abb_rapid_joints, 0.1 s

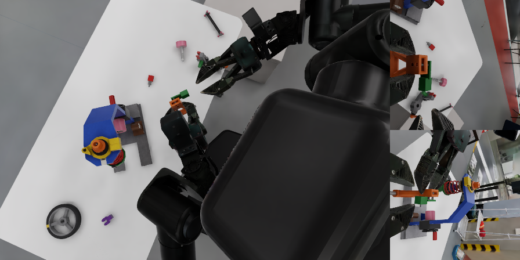R joints 78 -36 -37 -144 -39 4 35, 232 -208 327, 59 71 -39, 71 -69 -17, 30. L joints -12 22 -51 -140 67 61 52, 274 -137 292, 50 -62 -60, -69 -71 15, 30. Camera 161 16 958, 7 -16 -98, -93 -38 0
T_ROB_R: MoveAbsJ [77.7,-36.1,-36.9,-144.4,-39.4,3.6,34.8], vmax, fine, tool0;
T_ROB_R: g_MoveTo 30.0;
T_ROB_L: MoveAbsJ [-11.7,21.6,-51.3,-139.9,66.7,61.3,52.5], vmax, fine, tool0;
T_ROB_L: g_MoveTo 29.8;

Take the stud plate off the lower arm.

T_ROB_R: MoveAbsJ [77.6,-36.0,-37.5,-144.8,-39.1,3.7,34.2], vmax, fine, tool0;
T_ROB_R: g_MoveTo 30.5;
T_ROB_L: g_MoveTo 0.0;
